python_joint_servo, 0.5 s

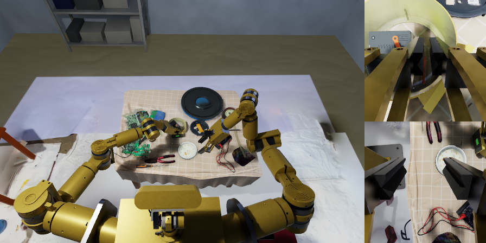R joints -30 76 82 -102 62 138 -22, 375 -149 271, 3 40 -91, 100 -7 0, 50. L joints 16 94 4 -37 -75 40 -12, 631 -44 41, 38 -48 -79, -77 -64 2, 8. Camera -143 -17 1248, 57 -3 -82, -2 -100 2
right.servo_j([-0.520, 1.323, 1.431, -1.781, 1.086, 2.410, -0.380])
right.gripper.move(0.050)
left.servo_j([0.273, 1.644, 0.072, -0.653, -1.311, 0.693, -0.214])
left.gripper.move(0.008)

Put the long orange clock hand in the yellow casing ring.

right.gripper.move(0.051)
left.servo_j([0.255, 1.684, 0.070, -0.565, -1.385, 0.745, -0.123])
left.gripper.move(0.009)
